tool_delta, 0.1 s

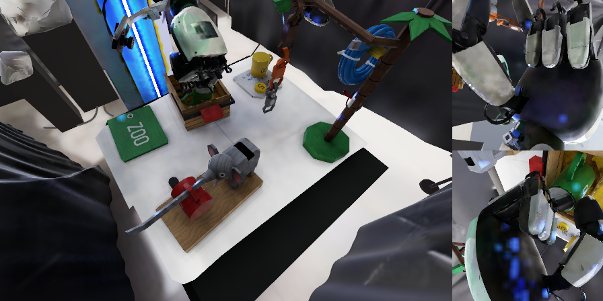R -59 319 380, -1 99 15, -56 -13 82, 2, tips 16 85 74, 15 57 77, 15 73 13, 34 72 4, 50 73 -9. L 186 185 408, -9 74 -67, -24 -66 -71, 32, tips 35 -104 68, 35 -45 70, 19 -73 9, 32 -72 -5, 47 -70 -19. Camera 402, 2 85 52, 100 -2 0

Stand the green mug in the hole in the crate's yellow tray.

R497501503500501500498t500500500i500500500 L500500500500500500505t500500500i500500500
